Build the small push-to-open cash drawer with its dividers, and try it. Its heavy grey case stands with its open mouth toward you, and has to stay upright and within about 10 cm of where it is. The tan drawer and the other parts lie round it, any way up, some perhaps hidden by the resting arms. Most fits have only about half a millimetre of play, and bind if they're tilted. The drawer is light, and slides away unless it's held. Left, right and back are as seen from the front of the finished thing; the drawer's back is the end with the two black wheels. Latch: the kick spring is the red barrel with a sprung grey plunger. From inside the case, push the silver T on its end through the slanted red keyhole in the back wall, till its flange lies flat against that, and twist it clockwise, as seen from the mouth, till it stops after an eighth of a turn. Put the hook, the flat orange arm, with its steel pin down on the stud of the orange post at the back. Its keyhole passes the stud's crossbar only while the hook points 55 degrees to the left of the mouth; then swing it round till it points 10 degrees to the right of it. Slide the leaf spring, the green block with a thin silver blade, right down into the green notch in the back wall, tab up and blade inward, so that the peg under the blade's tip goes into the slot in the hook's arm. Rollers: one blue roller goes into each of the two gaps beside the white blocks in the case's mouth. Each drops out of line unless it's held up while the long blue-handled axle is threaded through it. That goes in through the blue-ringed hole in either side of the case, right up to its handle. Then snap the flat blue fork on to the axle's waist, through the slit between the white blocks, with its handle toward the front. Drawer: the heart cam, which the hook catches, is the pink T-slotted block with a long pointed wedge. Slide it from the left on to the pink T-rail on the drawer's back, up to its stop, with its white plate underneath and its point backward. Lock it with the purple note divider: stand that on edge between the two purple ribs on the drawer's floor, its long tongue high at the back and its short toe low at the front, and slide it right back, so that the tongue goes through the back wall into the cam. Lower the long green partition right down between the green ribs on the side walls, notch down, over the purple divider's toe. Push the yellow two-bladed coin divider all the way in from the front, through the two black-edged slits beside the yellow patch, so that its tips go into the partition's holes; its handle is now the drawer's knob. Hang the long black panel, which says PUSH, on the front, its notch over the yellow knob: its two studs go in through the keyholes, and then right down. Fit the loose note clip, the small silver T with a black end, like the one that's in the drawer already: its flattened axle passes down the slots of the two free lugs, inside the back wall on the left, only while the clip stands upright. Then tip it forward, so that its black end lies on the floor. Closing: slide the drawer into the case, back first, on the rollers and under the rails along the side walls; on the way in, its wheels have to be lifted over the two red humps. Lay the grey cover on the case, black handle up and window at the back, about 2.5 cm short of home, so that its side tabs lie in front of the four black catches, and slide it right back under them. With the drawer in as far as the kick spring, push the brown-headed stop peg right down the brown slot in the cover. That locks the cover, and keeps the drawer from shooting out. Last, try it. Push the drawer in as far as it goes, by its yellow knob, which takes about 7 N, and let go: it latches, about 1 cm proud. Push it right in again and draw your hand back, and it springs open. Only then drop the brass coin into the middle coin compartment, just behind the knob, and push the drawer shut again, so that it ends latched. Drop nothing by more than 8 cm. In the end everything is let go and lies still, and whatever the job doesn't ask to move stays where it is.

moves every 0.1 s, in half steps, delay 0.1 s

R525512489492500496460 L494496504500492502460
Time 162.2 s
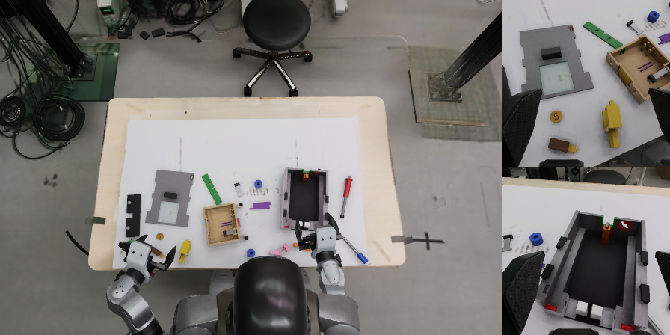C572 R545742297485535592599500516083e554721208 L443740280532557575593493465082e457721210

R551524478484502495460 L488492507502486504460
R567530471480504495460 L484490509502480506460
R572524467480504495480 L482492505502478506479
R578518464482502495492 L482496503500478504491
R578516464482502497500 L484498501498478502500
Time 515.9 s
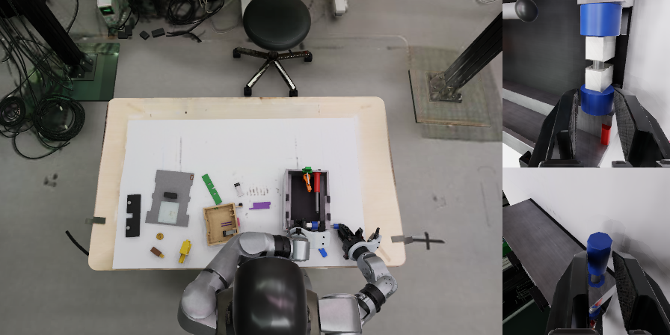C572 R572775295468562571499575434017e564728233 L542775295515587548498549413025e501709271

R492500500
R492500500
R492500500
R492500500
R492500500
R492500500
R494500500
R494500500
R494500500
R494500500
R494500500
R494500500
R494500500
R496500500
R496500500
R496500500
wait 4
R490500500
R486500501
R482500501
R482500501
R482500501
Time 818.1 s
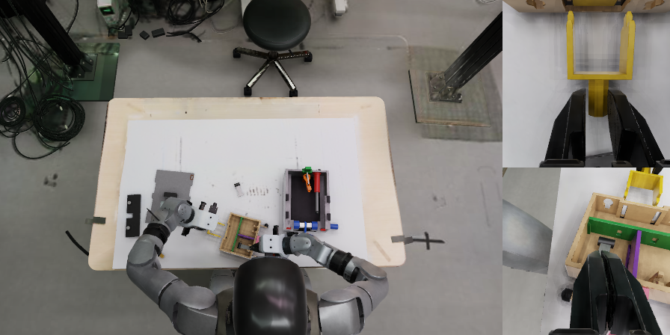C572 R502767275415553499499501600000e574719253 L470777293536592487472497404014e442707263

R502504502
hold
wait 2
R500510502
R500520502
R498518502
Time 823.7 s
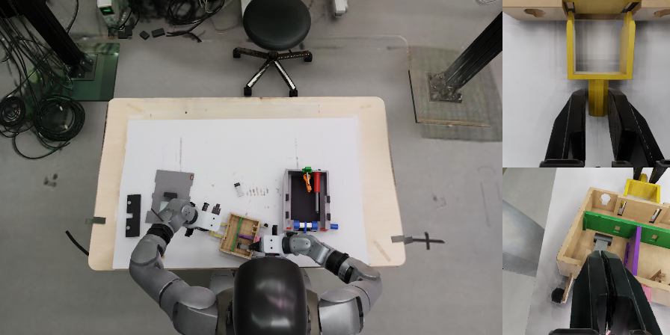C572 R501770276412548500498497600000e571722253 L472779293537592488473498404014e443709263

R518524491494502490500
R516524491494502490500 L500498500502500500490
R516524491494502490500 L502498498
R516524491493502488500 L504498498
R516524491493502488500 L506500500
R518524491493502488500 L504500500
R518524491494502490500 L504500500
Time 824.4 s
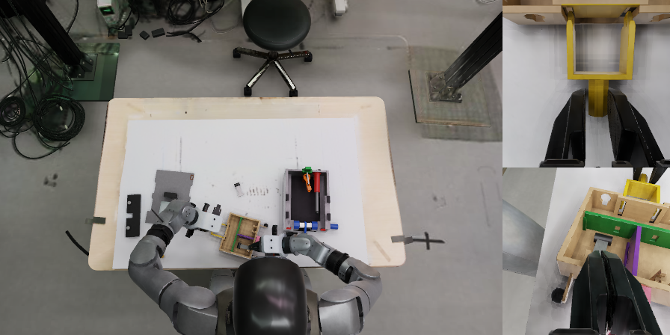C572 R501770276412548500498497600000e571722253 L472779293537592489473499404014e443709262

R518524491494502490500 L506500500
R518524491494502490500 L506498500
R518524491494502490500 L506498500
R518524491494502490500 L508498498
R518524491494502490500 L506500498
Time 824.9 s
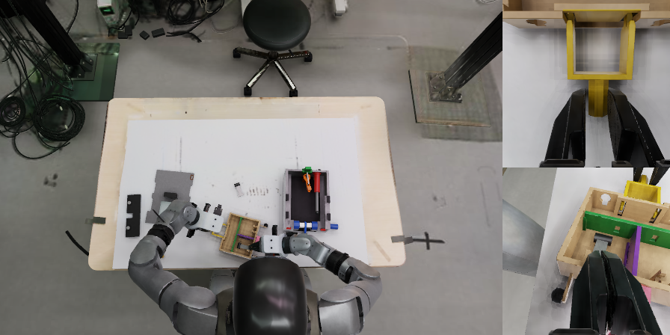C572 R501770276412548500498497600000e571722253 L473779293537592489473499404014e443709262

R518524491494504490500 L504500498
R518524493494504490500 L504502498
R518524491493502488500 L506500500
R518526491493502488500 L506500500
R518524491493502488500 L506500498
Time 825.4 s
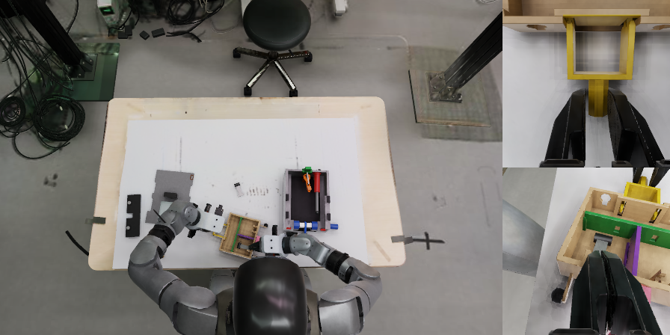C572 R501770276412548500498497600000e571722253 L474779292536592489473499404014e443709262

R518524491494502490500 L506500498
R518524491494502490500 L506500498
R518524491494502490500
R518524491494502490500
R518524493494502490500
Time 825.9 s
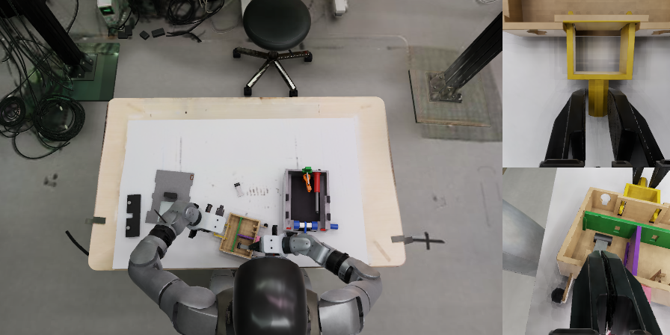C572 R501770276412548500498497600000e571722253 L474779292536592489473499404014e443709262

R518524491494502490500
R516524491494504490500
R516524493494504490500
R518524491493502488500
R518524491493502488500
R518524491493502488500
R518524491494502490500
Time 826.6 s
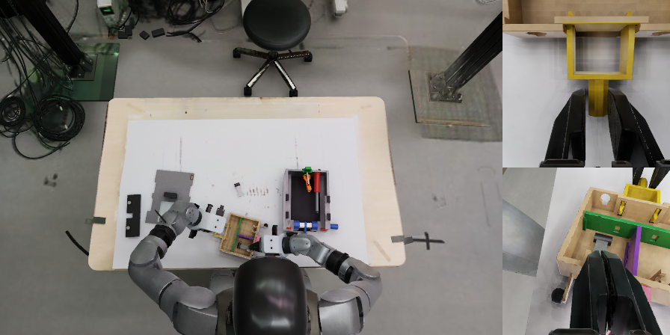C572 R501770276412548500498497600000e571722253 L475779292537592489473499404014e443709262

R518524491494502490500
R518524491494502490500
R518524491494502490500 L506498500
R518524491494502490500 L512498497
R518524493494504490500 L518498495
R516524493494504490500 L518498495
R516524491493502488500 L518498495
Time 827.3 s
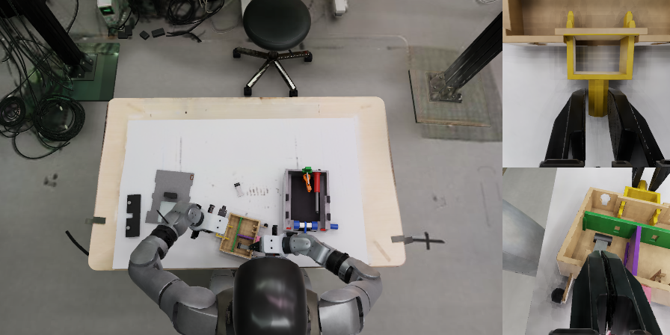C572 R501770276412548500498497600000e571722253 L477779291536592489473499404014e443709262

R518524491493502488500 L520498495
R518524491493502488500 L520498495
R518524491494502490500 L516498497
R518524491494502490500 L514498497
R518524491494502490500 L514498497502498500490
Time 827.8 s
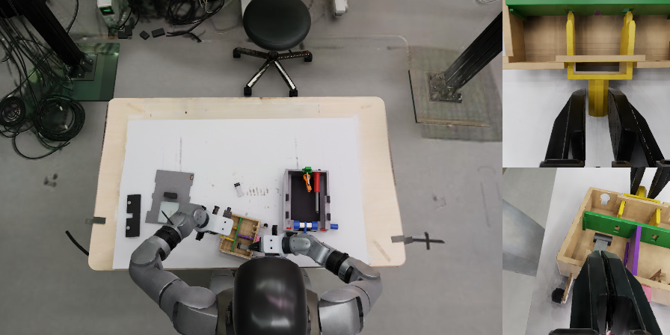C572 R501770276413549500498497600000e571722253 L480779290536592489473499404014e443709262

R518524491494502490500 L514498497
R518524493494504490500 L512498497
R518524491494504490500 L506500500
R518524491494502490500 L506500500
R518524491494502490500 L506500500
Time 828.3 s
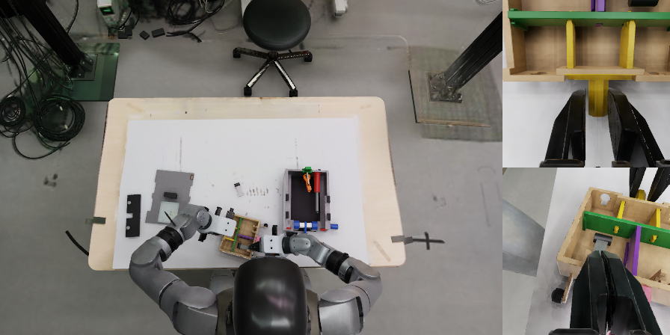C572 R501770276412548500498497600000e571722253 L482779290536593490474499403014e443709262

R518524491493502488500 L506500500
R518524491493504488500 L506500500
R518524491493502488500 L506498500
R518524491494502490500 L504500500
R518524491494502490500
R518524491494502490500
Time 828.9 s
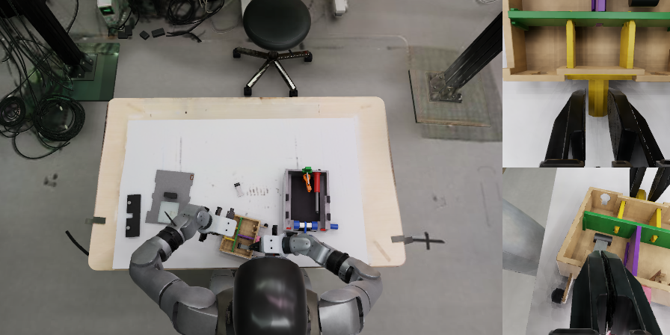C572 R501770276413549500498497600000e571721253 L482779290536593490474499403014e443709262

R516524491494502490500
R518524491494502490500
R518524491494502490500
R516524491494502490500
R516524491494504490500
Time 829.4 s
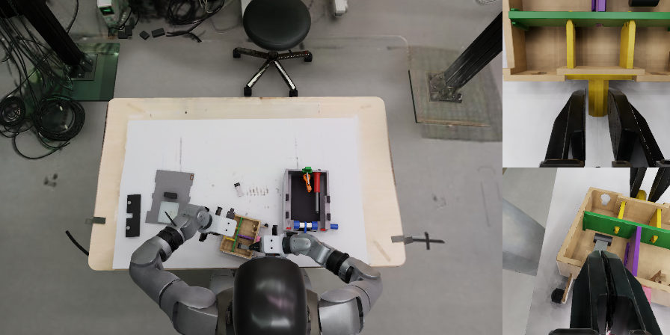C572 R501770276413549500498497600000e571721253 L482779290536593490474500403014e443710262

R516524491494504490500
R516524491494502490500 L500500500500500500514
R516524491494502490500 L498500498500500500512
R516524491494502490500 L498500498500500500510
R516524491494502490500 L494500500
R516524491494502490500 L492500502
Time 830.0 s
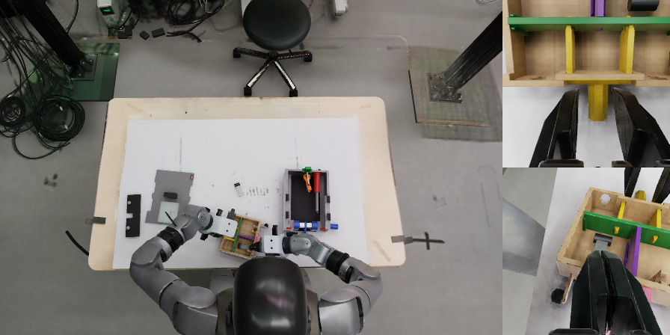C572 R501770276413549500498497600000e571721253 L483779290537592490474500404024e443710262

R516524491494502490500 L492500502
R516524491494502490500 L492500500
R516524491494502490500 L492500500
R516524491494502490500 L494500500
R516524491494502490500 L494498500
R516524491494502490500 L492498500
R516524491494502490500 L494498502
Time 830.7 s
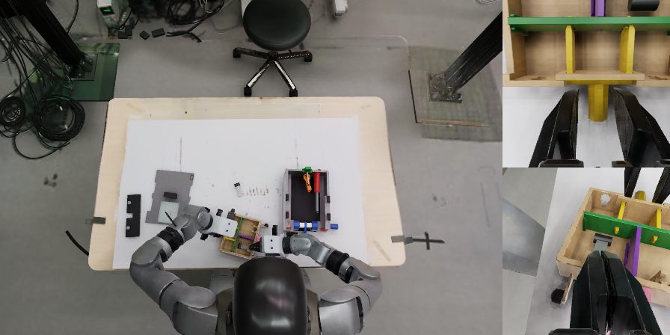C572 R501770276412548500498497600000e571721253 L483779290537592490474500404024e443710262

R516524491494504490500 L494500502
R516524491494504490500 L492500502
R516524491493502488500 L492500502
R516524491493502488500 L494498502
R516524491493502488500 L494498502
R518524491494502490500 L494498500
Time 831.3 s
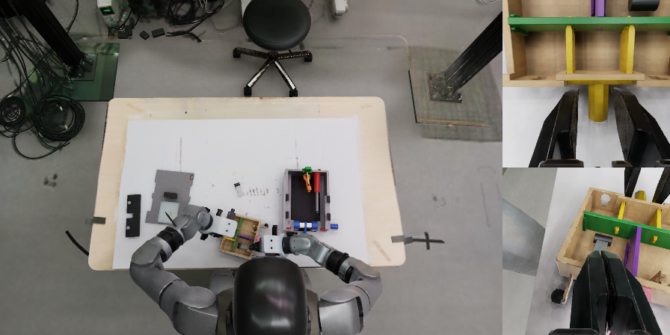C572 R501770276413549500498497600000e571721253 L483779290537592490474500404024e443710262

R518524491494502490500 L494498502
R518524491494502490500 L494498502
R518524491494504490500 L494500502
R516524491494504490500 L494500502
R512510493496502492500 L488484503500500502535
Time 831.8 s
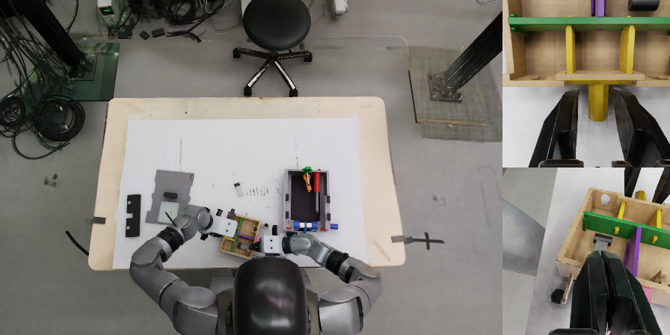C572 R501770276413548500498497600000e571721253 L483779290537592490474500403024e443709262

R508496498498502494500 L482470505500500502535
R506480500498500498500 L474452505500496500522
R506466502500500502500 L467444512502490500505
R524454505500506506500 L456458508504476498500
R548450508500514504500 L452478502504466494500
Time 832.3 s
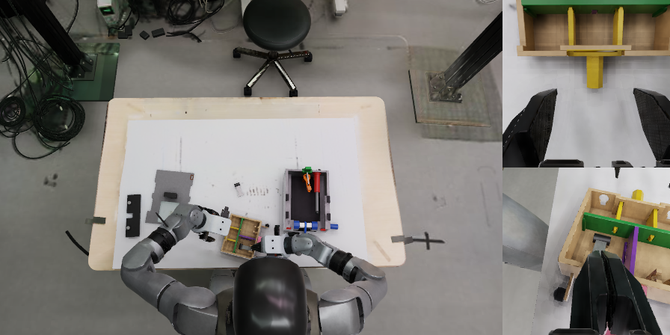C572 R504768276414551500498497600000e574719253 L478772290537592491476500403058e439705259

R540466506500514502500 L464492504504472496500
R538466504498522504500 L468490508506472494500
R552472508498534502500 L460492506508466494500
R546478506498528502500 L464494504506472496500
R545472512500528504500 L462492508508472496500
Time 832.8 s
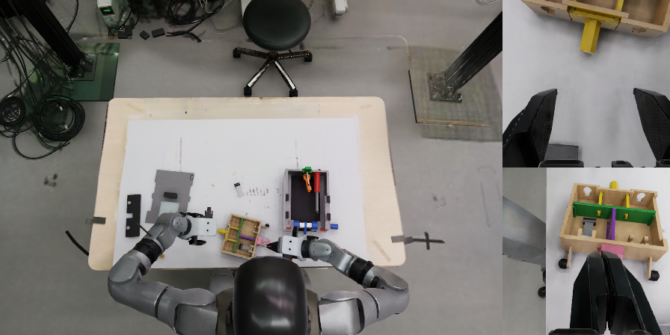C572 R515762277416552513513497599000e583711247 L470771289542591502499503400058e434702253

R557470511498534502500 L456494506508466494500
R550478508498528500500 L458494504504472496500
R547474510500530502500 L458494508506470496500
R557472511500534502500 L450494506508464496500
R548480508498528500500 L456496500504472498500
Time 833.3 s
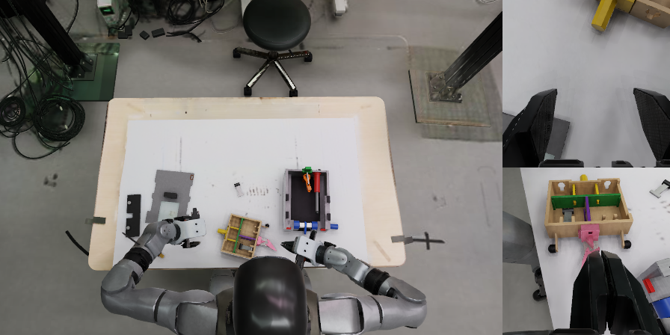C572 R526758278421553530534498594000e589704241 L463771288545588514520506402058e432699248

R547474512500530504500 L458494506506470498500
R561474511498536502500 L450494504508466496500
R552480508498528500500 L454496502504470498500
R553476512500528500500 L452494506506470498500
R563474511500534500500 L446494505506464498500
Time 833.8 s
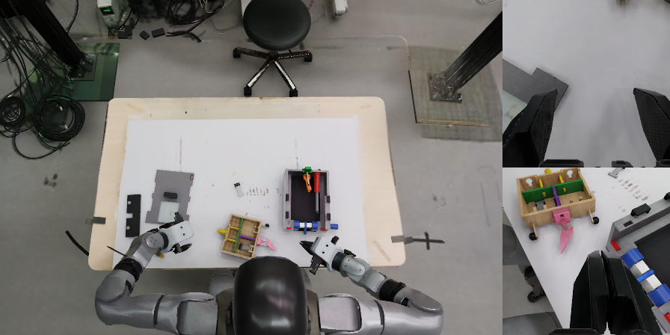C572 R538754279429554546554499584000e592694236 L456771287544586527541507409058e431697243

R552482506498528500500 L452496500504472498500
R553478510500530500500 L450494502506470498500
R564478509500536500500 L444496501506466498500
R554482505498528498500 L452496498504472498500
R557478509500530500500 L448494502504470500500
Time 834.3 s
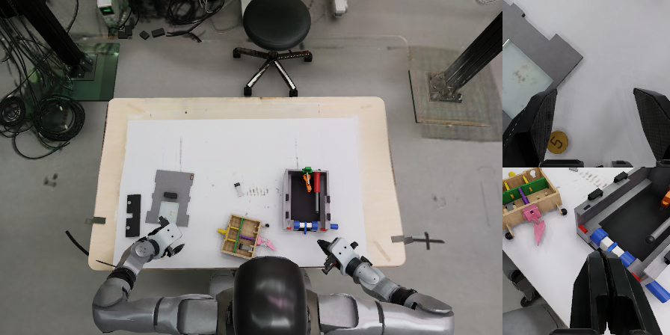C572 R550749280442555560572500570000e592685235 L448771286541583539561507421058e430696239

R570480509498536498500 L442496499506466498500
R556484503498528498500 L450496498504472500500
R560482507500530498500 L446494501504470500500
R572482505498536496500 L444496497504466498500
R562488501496528496500 L450498494502472500500
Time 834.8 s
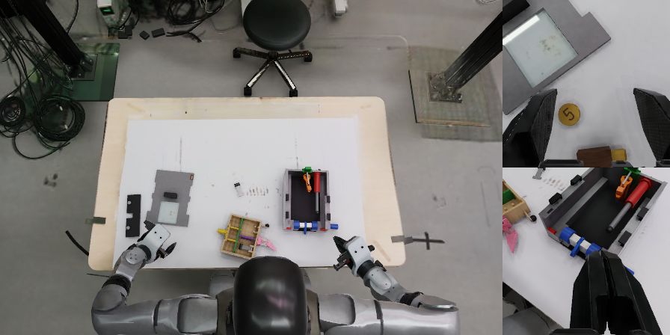C572 R561745282456555571585500553000e592679237 L440771286534580549576507436058e430696237

R564488501496530496500 L448498496504470498500
R574484500496536496500 L442498495504466498500
R562490497496528494500 L450498492502472500500
R564488497496532496500 L448496494502470498500
R574484498496536496500 L442498493504466498500
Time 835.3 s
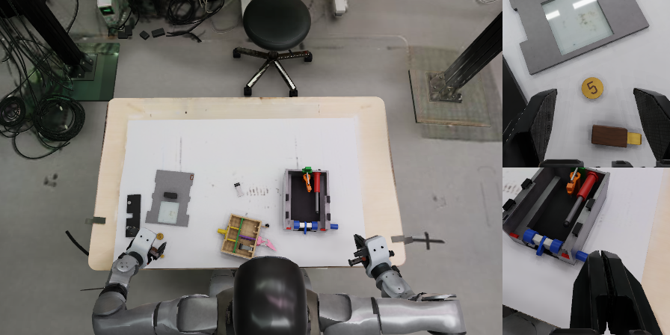C572 R574741283473557578594499533000e591674240 L432771285526577559589505455058e430697234

R562488495494528496500 L447498490502472500500
R538496494496516496500 L447496490502472500500e500498500
R518504491496506496500 L441498489502466498500
R512506489 L447500488500472500500
R512506489 L447498486500472500500
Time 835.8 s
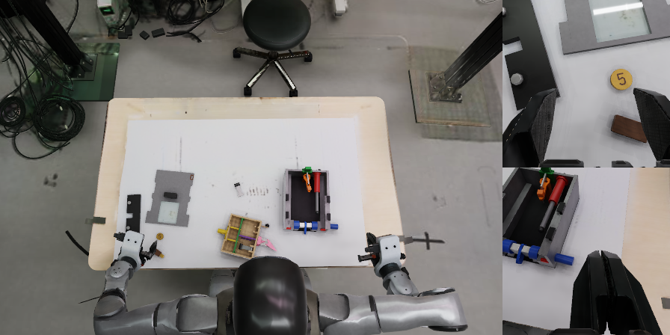C572 R581738284484557580598499520000e590671242 L423771285515574566597502476058e431699233

R510506490 L451500484500474498500
R510506490 L451500484500472498500
R510506490 L461498490498482500500
R510506490 L465498488498486502500
R510506490 L467500486498486502500
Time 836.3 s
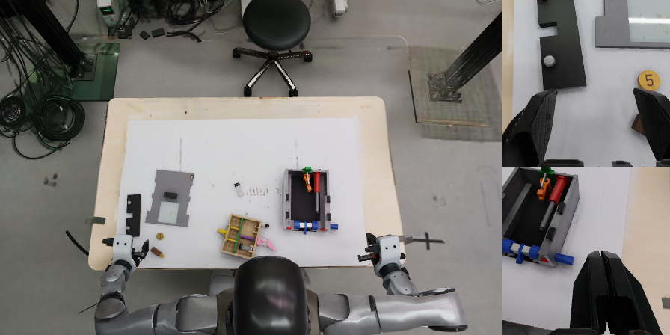C572 R581739284485558580598499519000e590671242 L417771284506572569600499492058e431700232

R510504494 L467500488498486502500
R506502496 L469498489498486502500
R504500498 L469500487496488502500
R504500498 L469500487496488500500
L469500485496488502500
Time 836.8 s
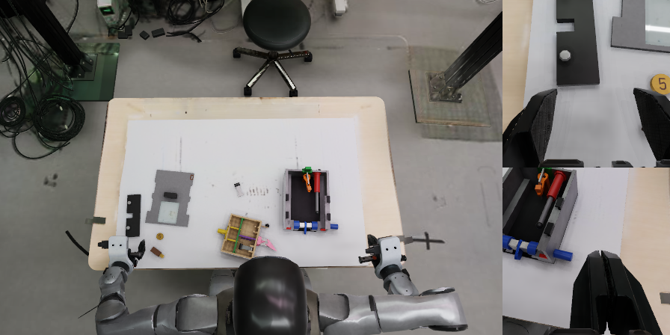C572 R582739283485559580598499519000e590671242 L413771284501571570600497501058e431701231

L475498489498490502500
L480498491498494502500
R504502498 L484500491
L483498489496498504500
L486498491496500504500
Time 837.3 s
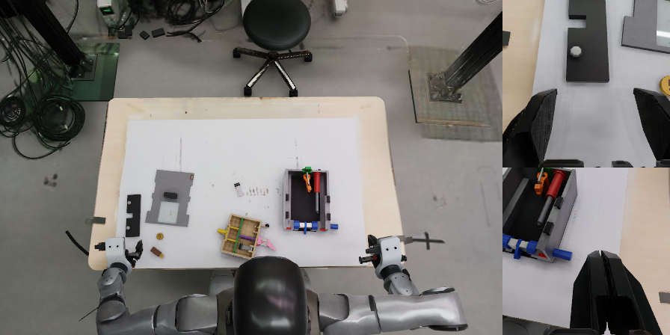C572 R582739283485559580598498519000e590671242 L412772283498571571600496506058e432701231

L486498493496500504500
L486498493496500504500
L488498491496500504500
L488498491494500504500
L488498491494500504500
L486498491494500504500
L483498489496500504500
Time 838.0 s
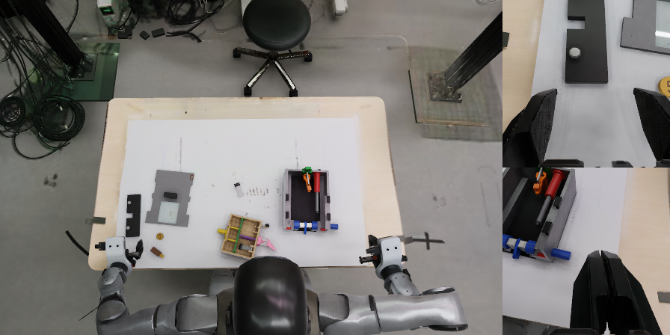C572 R582739283486559580598498519000e590671242 L412772283499571571600496506058e432701231

L483498489496500504500
L484498491496500506500
L488498491496500504500
L488498491
L486510503496500504500
L483518513496500504500
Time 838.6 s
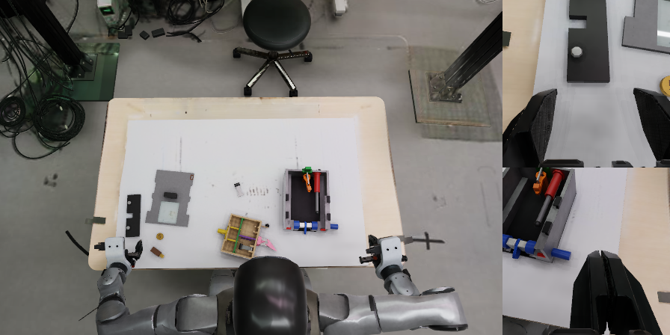C572 R582739283486559579598498519000e590671242 L412772284498570571600496506058e432702231

L482520507492500504500
L476520497490500506500
L480518497492500506500
L478516499492498506500
L478510495492500506500
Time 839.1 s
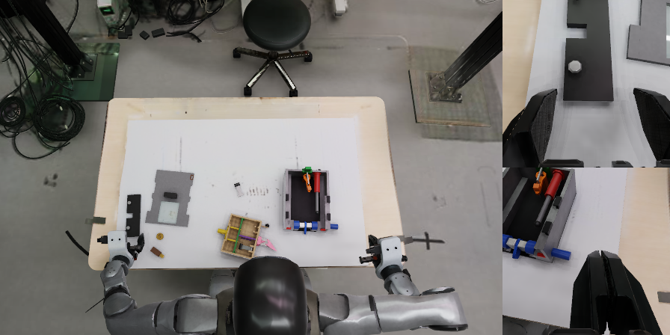C572 R582739283486559579598498519000e590671242 L411776289498570572600496506058e434707235

L482510493492500504500
L484510493492500504500
L484508493494500504500
L484508495494500504500
L484510495494500504500
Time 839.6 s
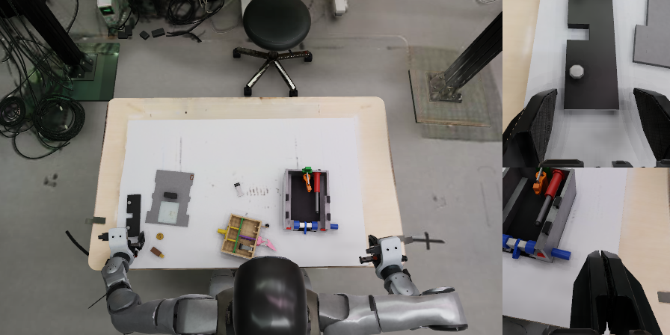C572 R582739283486559579598498519000e590671242 L411778290498570571600496506058e435710237

L482506493494500506500
L481504489494500506500
L483500487494500504500
L485498489494500504500
L485498489494500504500
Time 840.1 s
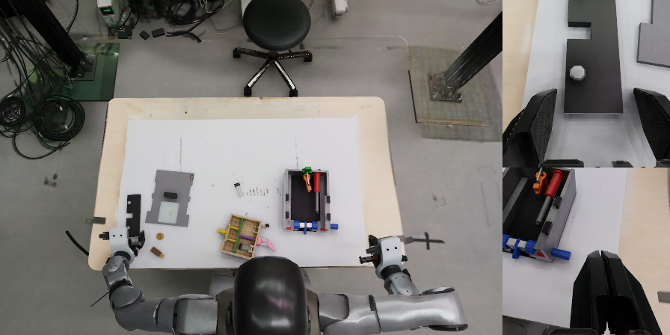C572 R582739283486559579598498519000e590671242 L411779291498571571600496506058e436712239

L485498489496500504500
L483498487494500504500
L483498487496498504500
L485498489494500504500
L483498489496500506500
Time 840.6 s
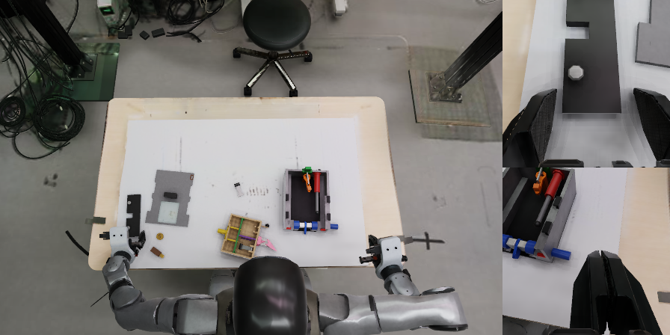C572 R582739283486559579598498519000e590671242 L411779291499571571600496506058e436712239

L483498489496500504500
L483498489496500504500
L485498489494500504500
L486498491494500504500
L486498491496500504500
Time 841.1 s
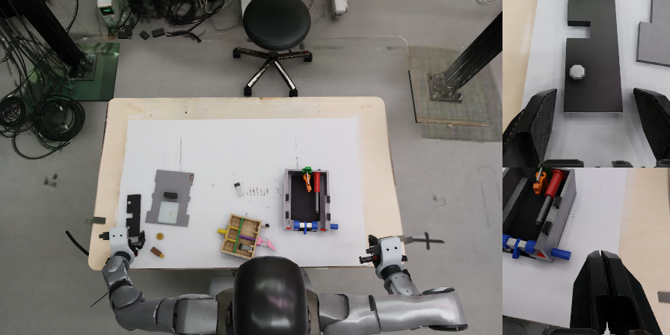C572 R582739283486559579598498519000e590671242 L411779291499571571600496506058e436712239

L483498489496498506500
L483498489496498506500
L485498489494500504500
L483498489494500504500
L483498489494500504500
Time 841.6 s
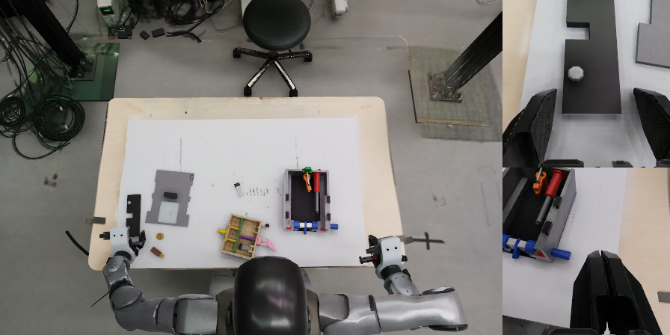C572 R582739283486559579598498519000e590671242 L411779291498571571600496506058e436712239

L486496491
L490494492496500502500
L488492491
L481494485494498504500
L477496485494498506500
